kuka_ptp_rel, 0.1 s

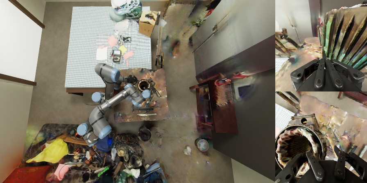R joints -32 -132 -59 -66 95 8, 528 454 178, 5 24 -97, 77 -62 -11, 75. L joints -4 -128 -146 49 32 40, 380 571 81, 86 32 -39, 35 -94 0, 0. Camera 480 245 1391, -5 14 -99, 94 35 0

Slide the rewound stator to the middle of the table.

R: PTP_REL {A1 -0.09, A2 0.02, A3 -0.04, A4 0.00, A5 0.04, A6 -0.11}
R: GRIP(74.6)
L: PTP_REL {A1 -0.13, A2 -0.02, A3 -0.04, A4 0.18, A5 0.09, A6 -0.19}
L: GRIP(0.0)
